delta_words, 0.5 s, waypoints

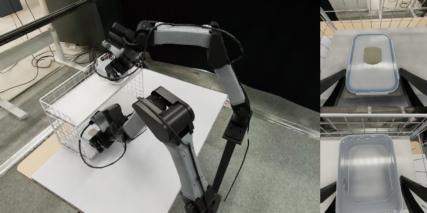R -170 552 771, -48 81 33, 52 -4 85, 97. L -243 744 592, -66 64 39, 51 0 86, 97. Camera 774, 0 70 72, 100 0 0

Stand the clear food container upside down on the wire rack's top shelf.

R left 9 up 14 near 3 ccw 1 tipleft 3 open 1 L left 3 up 10 away 2 tipaway 2 tipleft 3 open 1
